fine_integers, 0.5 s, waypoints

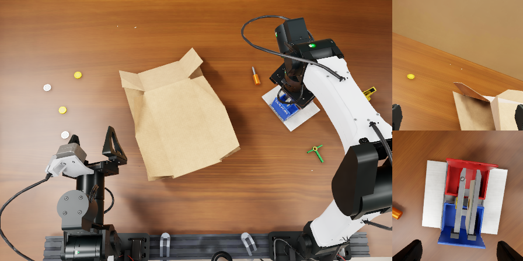R 380 -220 124, 18 -24 -95, -75 -66 2, 61. L 242 263 185, 100 6 -7, 8 -94 34, 92. Camera 29 37 896, 30 -1 -95, -1 -100 0
37986,-22023,12445,27063,-12296,4055,6142,24158,26332,18535,21238,4418,19969,9240

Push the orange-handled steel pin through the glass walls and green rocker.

38022,-23361,12300,26411,-13194,4522,6051,24158,26332,18535,21228,4410,19982,9240
